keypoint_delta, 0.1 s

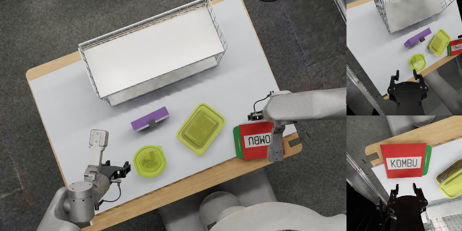R 288 1326 100, -1 100 -1, -99 -1 -13, 51. L -165 1221 -52, 19 93 30, 98 -19 -4, 51. Camera 1378, 0 100 8, 100 0 0

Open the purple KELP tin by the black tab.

R500500500496500499504500501 L476508500518488504512494522
